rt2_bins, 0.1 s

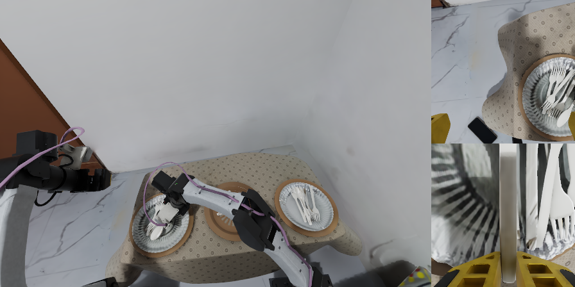R 296 132 56, 18 24 -95, 53 79 30, 10. L 279 360 303, 47 2 -88, 2 -100 -1, 94. Camera -47 -26 795, 69 -2 -73, -5 -100 -2

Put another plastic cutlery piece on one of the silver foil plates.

0 128 128 127 128 129 128 192 128 128 128 128 128 128 0
